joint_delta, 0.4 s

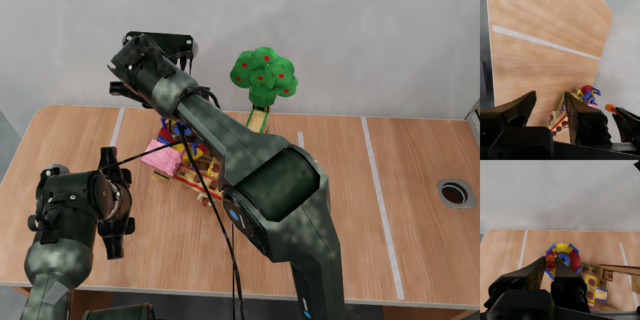R joints 44 111 -103 -22 63 49, 392 138 191, 53 8 -84, 4 -100 -7, 16. L joints 9 49 -34 -1 51 -90, 193 186 142, 46 8 -88, 87 16 47, 50. Camera -112 -31 712, 58 3 -81, 6 -100 0

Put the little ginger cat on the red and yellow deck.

R520569446488515510484 L500500500500500500501
